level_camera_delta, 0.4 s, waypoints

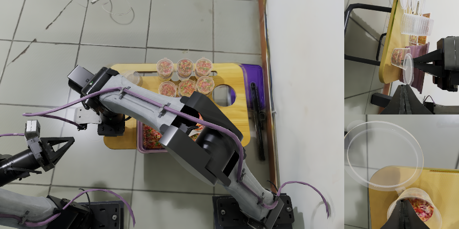R -162 691 174, -16 97 -16, -5 15 99, 0. L -274 668 132, 79 29 54, 21 -96 20, 0. Camera 727, 2 95 30, 100 -2 0

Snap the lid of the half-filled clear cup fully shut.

R499484502501502505500 L500500500500500500500
